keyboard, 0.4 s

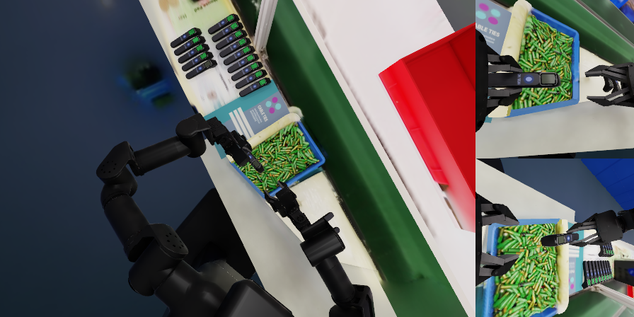R 141 1081 -67, -38 75 54, 82 1 57, 55. L 30 1095 79, 48 83 -28, -73 20 -66, 31. Camera 1215, 0 100 5, 100 0 0

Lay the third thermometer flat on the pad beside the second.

R> a17 f3 w21 q1 L> d20 r1 s27 e2 x31
